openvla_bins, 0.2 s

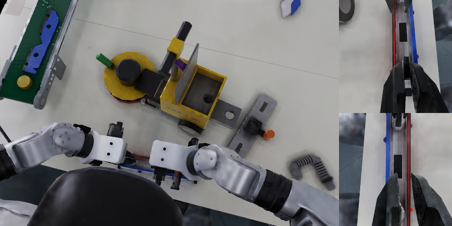R -7 112 695, -55 13 82, 19 -94 28, 13. L -87 104 701, 70 33 63, -21 94 -26, 6. Camera 761, 0 -28 -96

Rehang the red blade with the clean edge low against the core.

130 125 128 128 128 128 38 128 128 129 128 128 127 0
